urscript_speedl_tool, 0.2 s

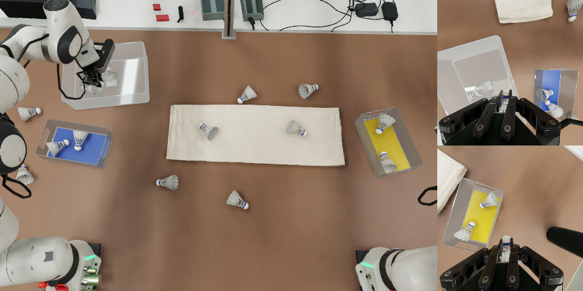R 774 1081 440, 3 99 13, 84 -9 54, 22. L -462 1078 636, -3 99 -13, -16 -13 -98, 19. Camera 1241, -1 94 33, 100 1 0

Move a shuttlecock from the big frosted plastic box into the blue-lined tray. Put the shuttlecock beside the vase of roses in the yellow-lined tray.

speedl(in_tool([0.075, -0.192, 0.030, 0.22, 0.34, -0.54]), a=5) # right
rq_move(254) # right
speedl(in_tool([-0.165, 0.226, 0.032, 0.20, -0.03, 0.24]), a=5) # left
rq_move(255) # left
